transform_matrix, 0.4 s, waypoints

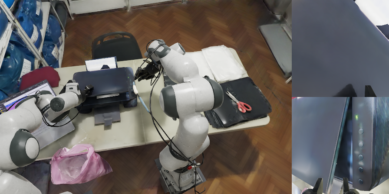R 537 -311 252, 22 67 -71, -18 -68 -71, 31. L 603 10 196, 52 -39 -76, 20 -81 55, 89. Camera -142 -60 1281, 45 -20 -87, -42 -91 0
right matrix: 0.958 -0.184 0.220 0.537 -0.286 -0.682 0.673 -0.311 0.026 -0.708 -0.706 0.252; gripper: 0.031
left matrix: 0.830 0.198 0.521 0.603 0.437 -0.812 -0.387 0.010 0.346 0.549 -0.761 0.196; gripper: 0.089

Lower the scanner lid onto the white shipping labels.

right matrix: 0.959 -0.185 0.215 0.537 -0.283 -0.683 0.674 -0.311 0.022 -0.707 -0.707 0.252
left matrix: 0.842 0.200 0.502 0.573 0.437 -0.798 -0.414 0.007 0.318 0.568 -0.759 0.155
